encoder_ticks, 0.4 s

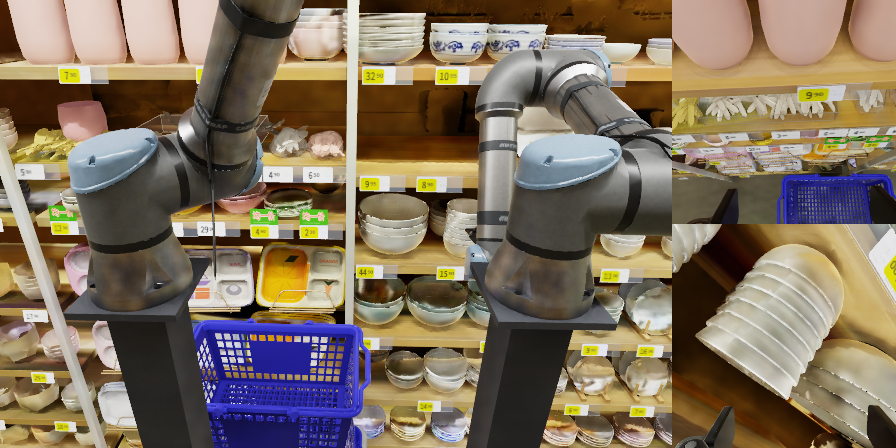R joints -93 -167 -129 90 114 132, 499 -358 -102, 84 36 -41, -54 64 -54, 87. L joints -45 -52 -109 -86 71 42, 371 363 440, 49 2 -87, -2 -100 -3, 88. Camera -575 -18 399, 90 3 -44, 3 -100 0
990,143,575,3077,3341,3548,87,1534,1451,803,1074,2858,2526,88

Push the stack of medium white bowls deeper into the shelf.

1024,109,607,3131,3299,3569,58,1534,1451,803,1074,2858,2526,88
